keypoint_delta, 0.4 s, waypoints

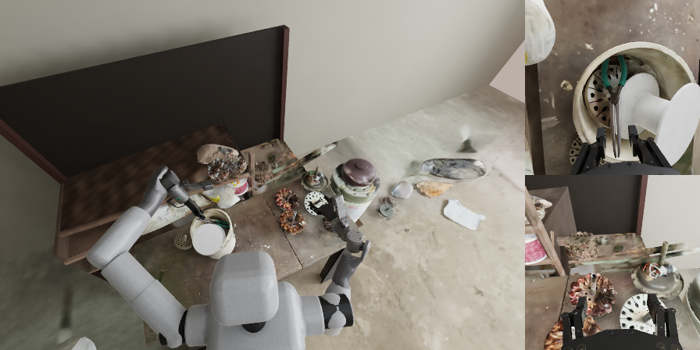R 236 955 589, -36 25 90, 93 -1 37, 72. L -312 973 534, 35 93 -7, 46 -24 -85, 28. Camera 1216, -2 79 62, 100 3 0

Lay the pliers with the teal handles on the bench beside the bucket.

L509537504496497486499501475
